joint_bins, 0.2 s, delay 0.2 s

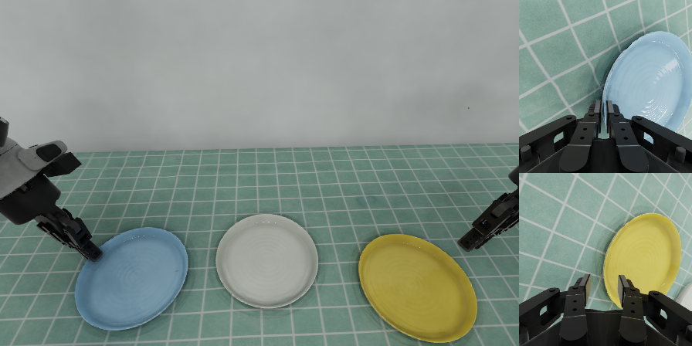R joints -8 7 -4 -154 34 138 68, 332 -317 67, -19 41 -89, -38 80 46, 33. L joints 10 14 6 -149 -35 140 27, 338 348 32, -19 -41 -89, -37 -81 46, 6. Camera 80 45 481, 71 0 -71, -1 -100 -1

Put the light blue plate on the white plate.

128 128 128 128 128 128 128 99 126 121 128 126 130 125 123 0
